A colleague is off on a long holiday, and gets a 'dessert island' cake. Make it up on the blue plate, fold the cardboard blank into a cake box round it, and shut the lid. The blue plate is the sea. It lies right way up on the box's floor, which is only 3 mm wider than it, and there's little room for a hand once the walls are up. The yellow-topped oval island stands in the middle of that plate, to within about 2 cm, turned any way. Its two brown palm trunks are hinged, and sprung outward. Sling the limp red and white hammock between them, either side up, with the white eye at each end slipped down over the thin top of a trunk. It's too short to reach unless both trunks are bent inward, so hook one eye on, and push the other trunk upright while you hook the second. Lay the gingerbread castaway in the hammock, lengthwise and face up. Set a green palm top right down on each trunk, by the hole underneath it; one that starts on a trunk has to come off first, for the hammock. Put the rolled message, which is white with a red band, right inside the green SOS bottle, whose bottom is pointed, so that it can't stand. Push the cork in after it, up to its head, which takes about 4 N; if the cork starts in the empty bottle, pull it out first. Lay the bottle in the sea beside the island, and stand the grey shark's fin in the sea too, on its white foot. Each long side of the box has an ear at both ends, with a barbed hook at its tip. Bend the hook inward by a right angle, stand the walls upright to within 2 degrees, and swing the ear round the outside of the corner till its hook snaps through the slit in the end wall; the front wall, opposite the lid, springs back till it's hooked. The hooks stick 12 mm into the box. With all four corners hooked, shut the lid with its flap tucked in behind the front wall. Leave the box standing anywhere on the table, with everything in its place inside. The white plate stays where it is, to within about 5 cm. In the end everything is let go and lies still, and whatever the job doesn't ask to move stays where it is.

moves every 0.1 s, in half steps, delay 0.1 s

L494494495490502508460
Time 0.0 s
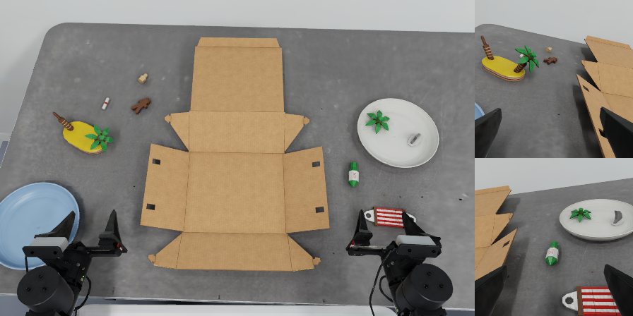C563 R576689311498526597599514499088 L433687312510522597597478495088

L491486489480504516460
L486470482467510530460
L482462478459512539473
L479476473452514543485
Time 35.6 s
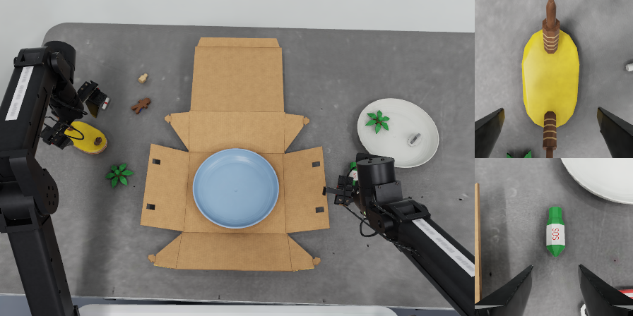C563 R571703330509582556599500483040 L412703368493600505549499587083

L485548508
L490536505
L494528503
L496528502
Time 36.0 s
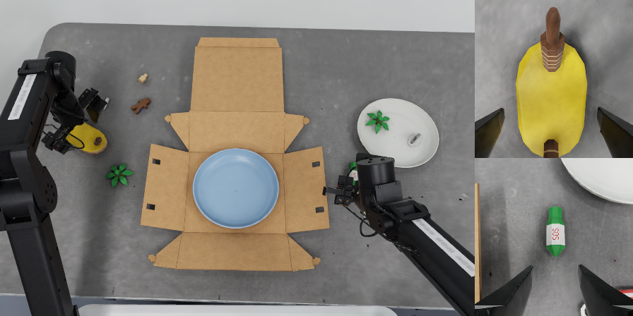C563 R571703330509582556599500483040 L410710369493600505549499587083

L496520502
L497510500
L497504497
L497504497
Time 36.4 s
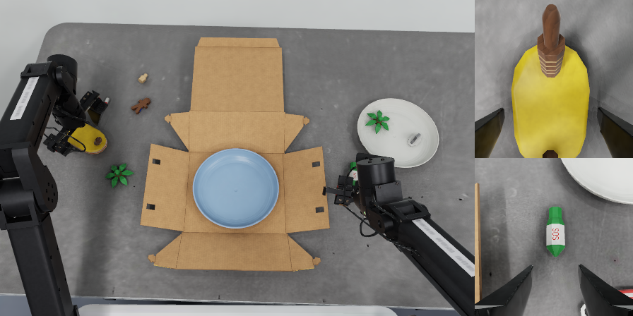C563 R571703330509582556599500483040 L410712369493600505549499587083

L497504497
L497502500
hold
hold
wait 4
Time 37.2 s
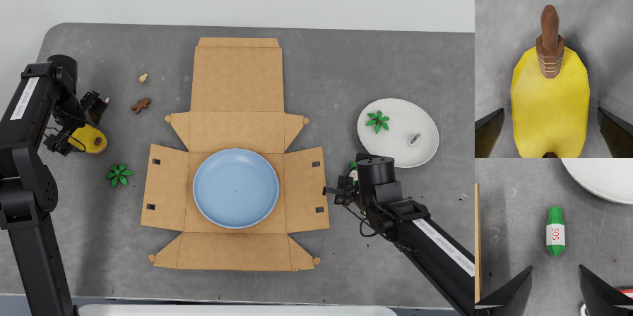C563 R571703330509582556599500483040 L410713369493600505549499587083

hold
hold
hold
L499500499500502500460
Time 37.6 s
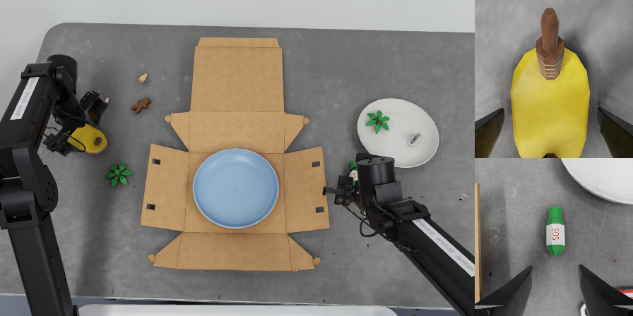C563 R571703330509582556599500483040 L410713369493600505549499587083

L499500499500502500460
L501502499500500500460
L501502499500500500460
L501500499500500500460
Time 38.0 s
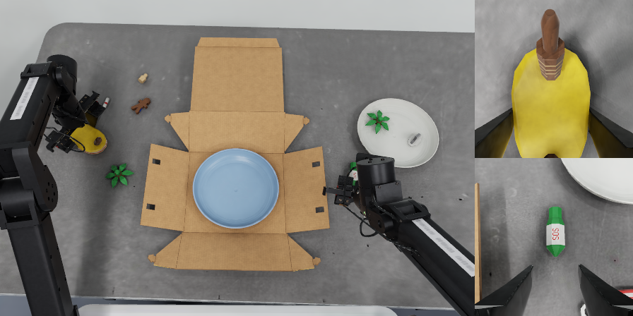C563 R571703330509582556599500483040 L409713369493600505550499587064

L501500499500500500460
hold
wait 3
L503480497
L501458496
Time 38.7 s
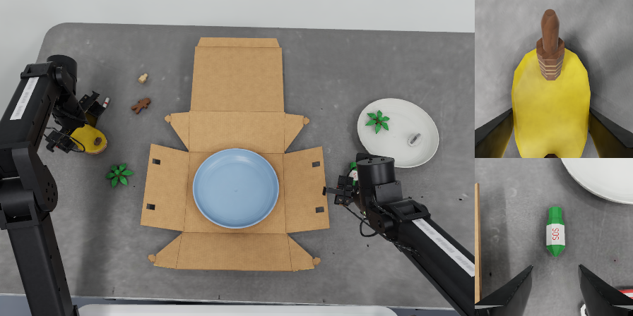C563 R571703330509582556599500483040 L409713369493600505550499587064

L521440492500496500490
L541430488503494500490
L575434477503488500490
L602442466503484500490
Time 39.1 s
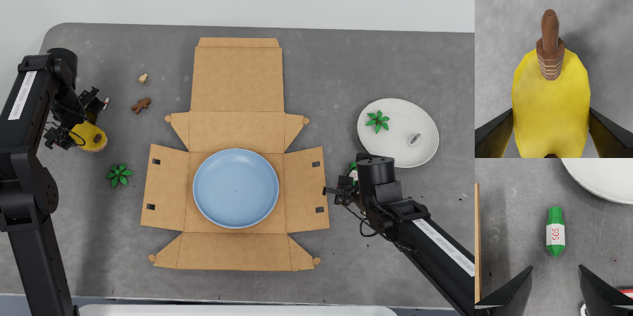C563 R571703330509582556599500483040 L414704366492600503548501588064

L614460458501480499490
L611470458501478499490
L609480458503478500490
L609486458503476500490
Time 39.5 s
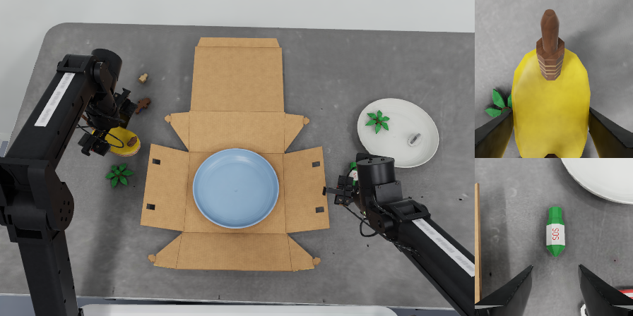C563 R571703330509582556599500483040 L437698358493600502540501592064

L610488460504476501490
L609490461504476501490
L609488461503476500490
L611490458501476499490
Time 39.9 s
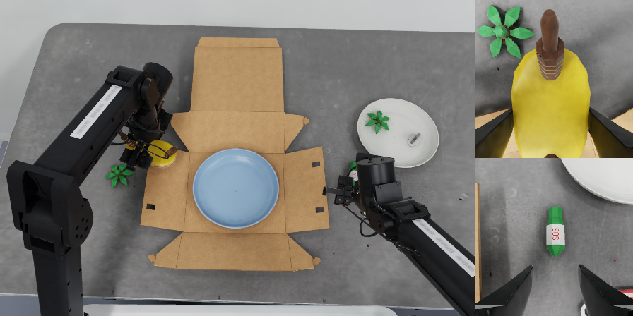C563 R571703330509582556599500483040 L458698350492600502529501596064

L610490457501476499490
L613494457501476499490
L611500455500476500490
L611508455500476500490
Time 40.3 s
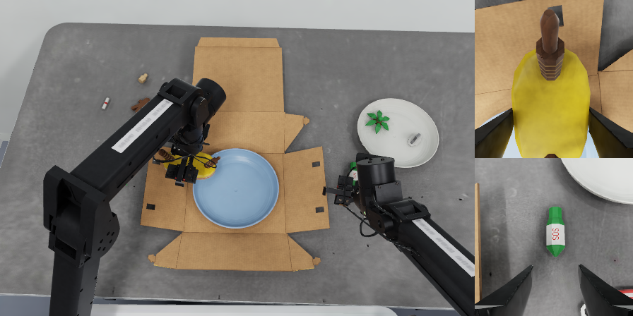C563 R571703330509582556599500483040 L480698342491600502517500598064

L597514459499478499490
L585514464499480499490
L560508473499484499490
L537502483500488500490
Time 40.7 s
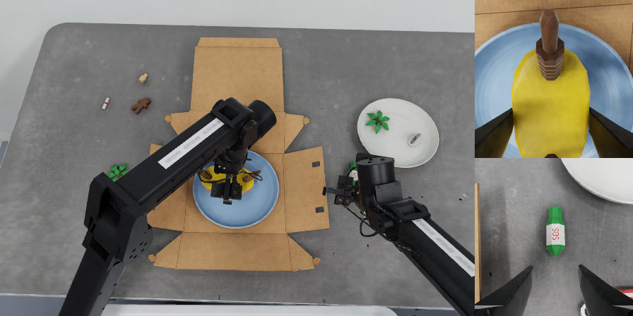C563 R571703330509582556599500483040 L501702334492600501507500600064

L515496492500492500490
L504494496
L499494499
L499494499
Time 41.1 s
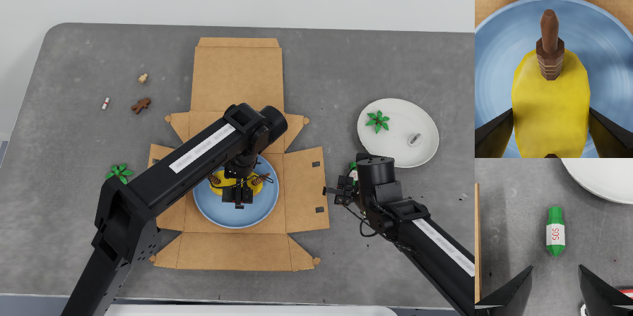C563 R571703330509582556599500483040 L503702333492600501504499600064

L499494499
L499494499
L499494499
L499494499
L499494499
L499494499
L499496499
hold
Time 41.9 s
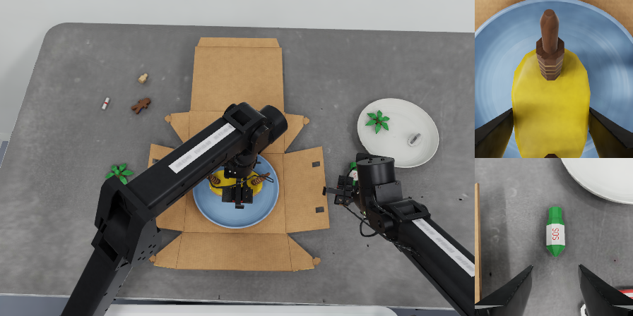C563 R571703330509582556599500483040 L503702333491600501503500600064

hold
L500516500
L500534503
L500536503
L502530504
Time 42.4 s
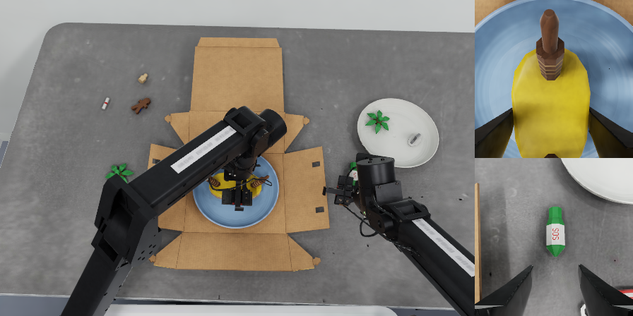C563 R571703330509582556599500483040 L503705333491600500503500600064

L502524504
L502520504
L500514503
L500508500
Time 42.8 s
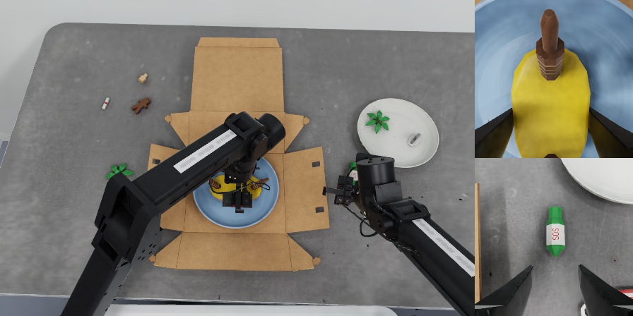C563 R571703330509582556599500483040 L503710334492600501503500600064

hold
hold
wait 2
L500502500500500500515
L500502500500500500515
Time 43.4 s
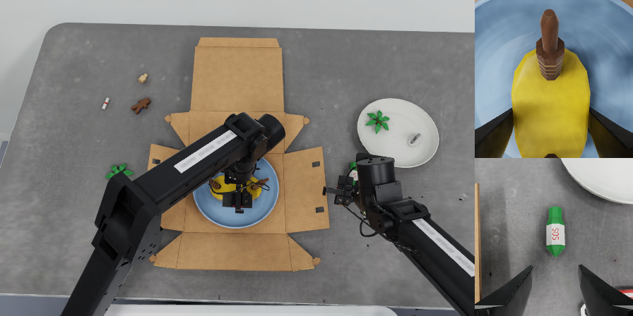C563 R571703330509582556599500483040 L503710334492600501503499600065

L500502500500500500513
hold
hold
hold
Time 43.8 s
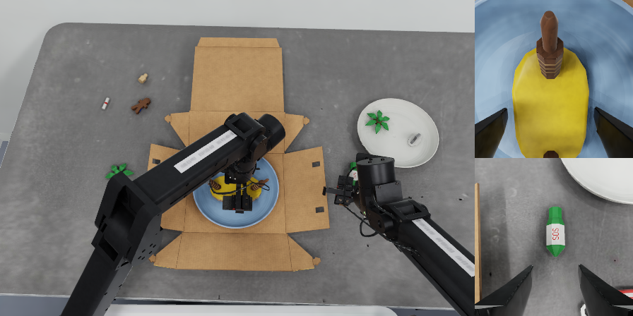C563 R571703330509582556599500483040 L503710334492600501503499600077

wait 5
L500476500
L501454499
L500428500500498500500
L496416499
L463430517501484496500
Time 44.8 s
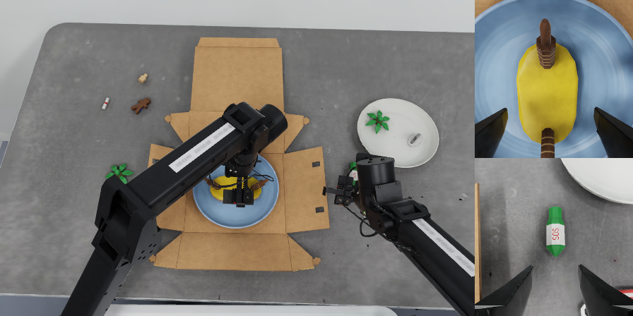C563 R571703330509582556599500483040 L504697335494600503502497600077

L429452536503472494500
L406466561506460487500
L405472568511458483500
L410482569512458481500
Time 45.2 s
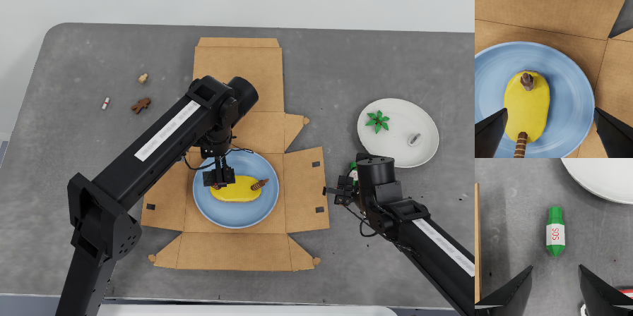C563 R571703330509582556599500483040 L487690344498600505480495598077

L411490571512458481500
L410494572512456481500
L407496572513456482500
L407494572513458482500
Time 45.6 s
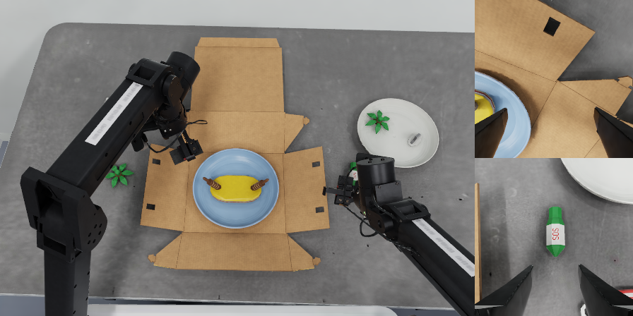C563 R571703330509582556599500483040 L470690356505599512455491589077

L410494572513458482500
L410494572512458481500
L408496574512458481500
L407500575512456481500
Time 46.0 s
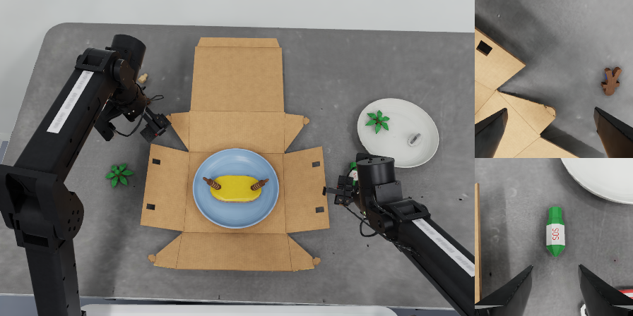C563 R571703330509582556599500483040 L448689371510597522428491569077

L407502575515456481500
L410516575515458481500
L413526575513460482500
L422532567512464484500
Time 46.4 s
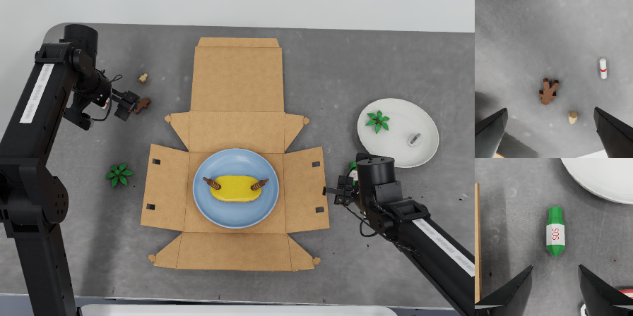C563 R571703330509582556599500483040 L431692383511594532412494548077

L433532558511468485500
L455522546509478487500
L472514534508484491500
L491504519505492494500
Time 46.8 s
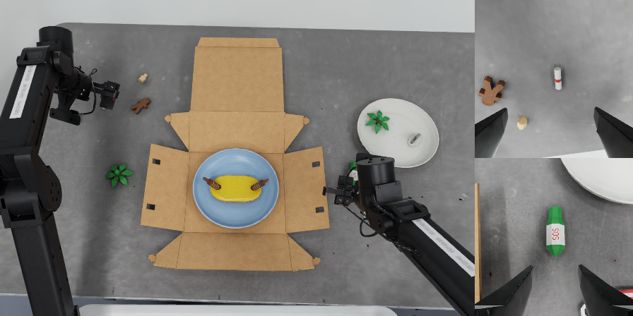C563 R571703330509582556599500483040 L417698392510592538404498530077

L501498511504498496500
L505498507
L505498507
L505500507
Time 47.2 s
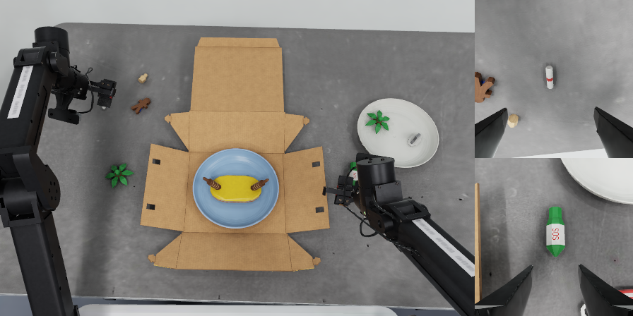C563 R571703330509582556599500483040 L416698393510591540404499527077

L506500505
L506500505
L506498505
L506498505
L504500504
L504500504
L506500505
L506500505
L506500505
L504500504
L504498504
L506498505
L507498504
L506500503
L506500503
L504498504
L504498504
L506498505
L506498505
L504498504
L506500503
L507500504
R503512514 L508518510501500499460
R506524529 L508538515501498499460
R506532541 L508556518500496497460
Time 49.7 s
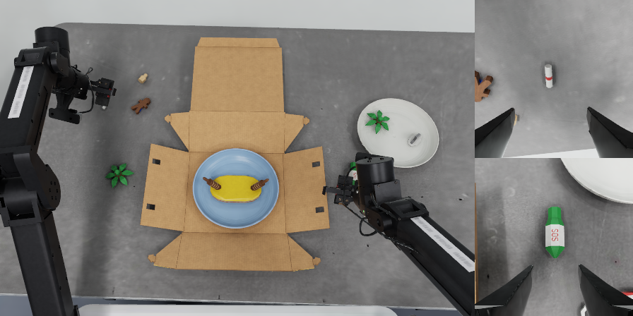C563 R571706332510583555598500482040 L416701394510591540404499526045

R505532545504496501500 L511560521500496497475
R503526535 L507546520501496499488
R501518528 L505532515
R500514521 L505524515
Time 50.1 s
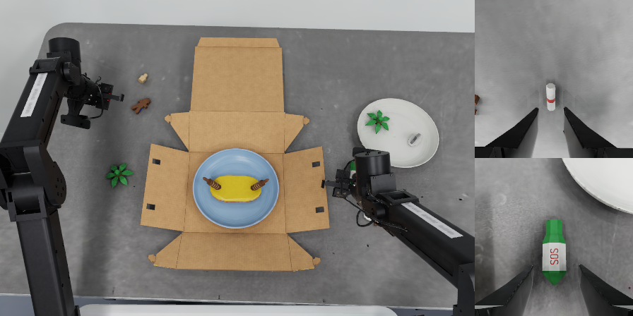C563 R572712338509582556599500484040 L417710396510591540403500524022

R501514517 L505524515
R501508511 L503514511
R500502506 L503502508
L503502506
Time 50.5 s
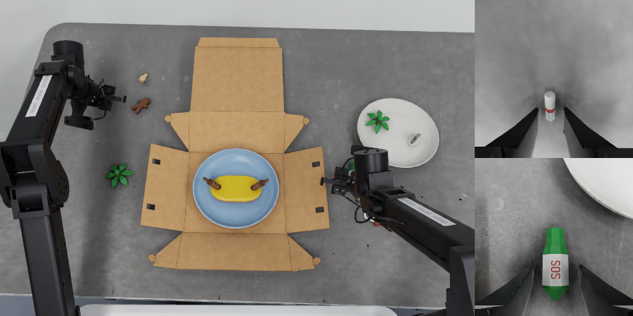C563 R572713340509582556599500484040 L417713398510591540403500524022

L503502506
L503502506
L503502506
L503502503
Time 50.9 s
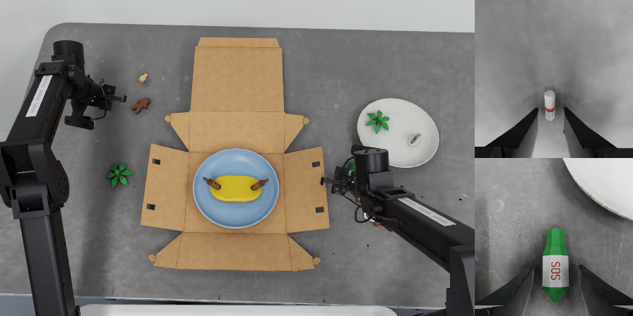C563 R572713340509582556599500484040 L418713398510591540403500524022

hold
hold
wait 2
R500500500500500500460 L503502500501500499479
R500500500500500500460 L500502500501500499479
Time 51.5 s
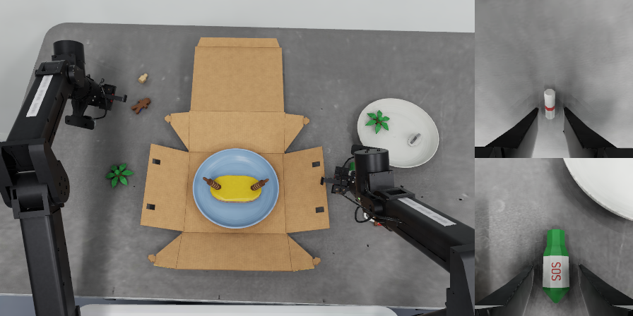C563 R572713340509582557599501484025 L418713399510590541403500524009

R500500500500500500475 L499502499500500500491
R500500500500500500479 L500502497497500500494
R500500500500500500479 L500502497499500501494
R500500500500500500479 L500502497499500501494
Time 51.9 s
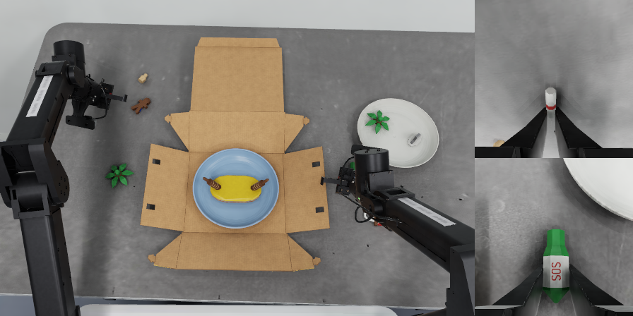C563 R572713340509582557599501484022 L418713399510590541403500524007

hold
hold
L498502496
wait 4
R500480500 L500480497500502500494
R499458499 L501456499501504501494
R487432496502498504490 L519446506509528511494
R477424490503496508490 L535446518522550520494
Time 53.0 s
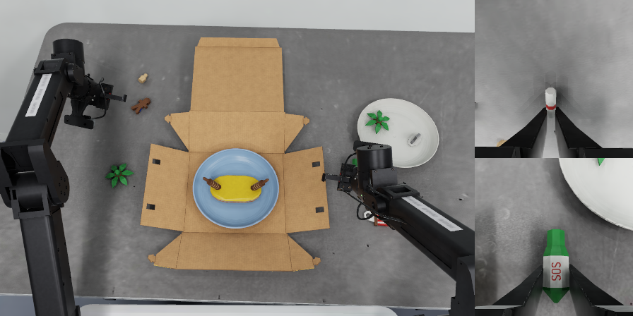C563 R572706341508581558599501485022 L419709398510591540404498529007

R463410485505494515490 L549458523530570527494
R454400482505492518490 L555464526532578530494
R442398480509490522490 L555466526534580534494
R434406478510490525490 L555462523537580537494
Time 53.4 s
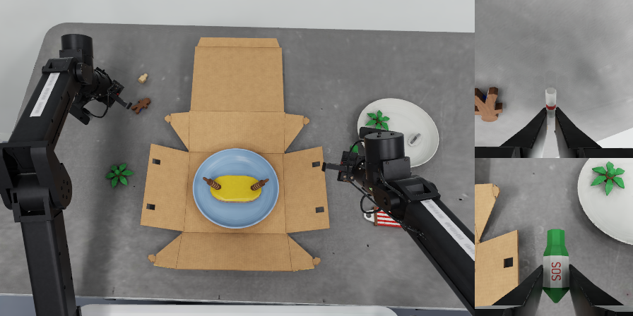C563 R563686339496577564599513491022 L429705401515586549429475566007

R415424474514486532490 L555460520540580539494
R401438472519482539490 L555458520541578538494
R387460473523480546490 L557458517543578539494
R381472476528480550490 L556458513544576540494
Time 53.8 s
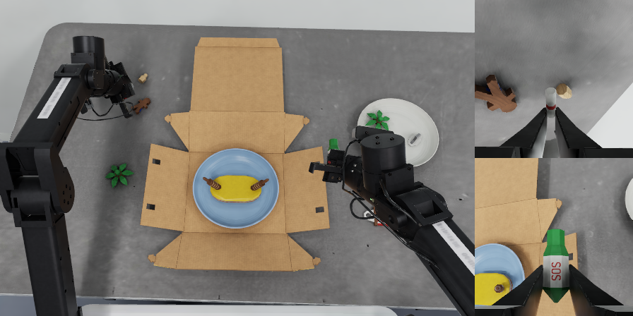C563 R546674334472566570594535505022 L439701402523579557475448582007

R377480477528480553490 L554456512547574543494
R376478479531480552490 L556452510549572545494
R376480479532480554490 L556452507552570547494
R377482477534480555490 L555452505553570546494
